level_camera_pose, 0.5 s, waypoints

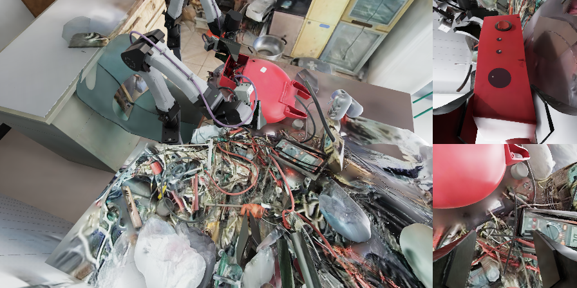R 154 661 441, 75 44 50, 67 -52 -54, 73. L 75 664 748, -18 9 -98, -19 97 12, 58. Camera 810, 0 89 45, 100 0 0
R538665360575544550567448446073 L519666437482509402481597512058

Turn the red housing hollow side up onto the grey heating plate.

R545679364564510576525404492072 L517665440469507405488599511018
